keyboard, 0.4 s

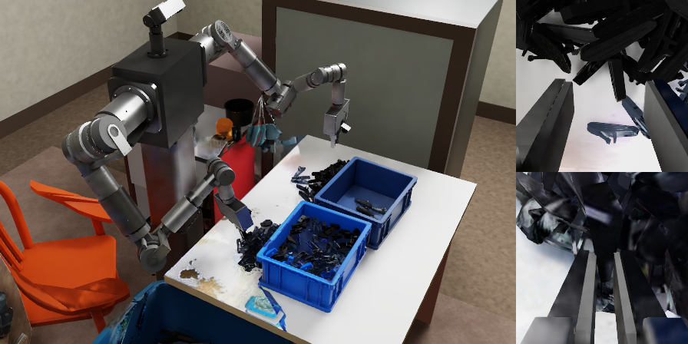R -50 1278 1488, 28 96 2, 54 -14 -83, 6. L 297 1149 1881, 1 100 0, -46 0 -89, 28. Camera 1332, 0 56 83, 100 0 0

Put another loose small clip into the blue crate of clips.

R> r86 s9 k1 j1 x6
